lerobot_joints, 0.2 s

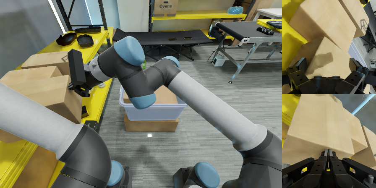R joints -132 -95 79 -127 -62 -60, 198 347 952, 12 84 -53, 80 23 55, 1. L joints -105 -96 56 -55 -134 19, 131 598 980, 69 -12 -71, 56 -54 63, 85. Camera -120 77 1240, 69 3 -72, 2 -100 -2
{"right_j1.pos": -131.8, "right_j2.pos": -95.0, "right_j3.pos": 79.1, "right_j4.pos": -127.3, "right_j5.pos": -61.8, "right_j6.pos": -60.0, "right_grip.pos": 1, "left_j1.pos": -104.8, "left_j2.pos": -96.1, "left_j3.pos": 56.1, "left_j4.pos": -54.9, "left_j5.pos": -134.1, "left_j6.pos": 18.9, "left_grip.pos": 100}

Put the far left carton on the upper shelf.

{"right_j1.pos": -121.9, "right_j2.pos": -83.0, "right_j3.pos": 69.8, "right_j4.pos": -134.5, "right_j5.pos": -67.0, "right_j6.pos": -52.9, "right_grip.pos": 0, "left_j1.pos": -97.7, "left_j2.pos": -81.6, "left_j3.pos": 40.0, "left_j4.pos": -47.6, "left_j5.pos": -135.7, "left_j6.pos": 28.7, "left_grip.pos": 100}
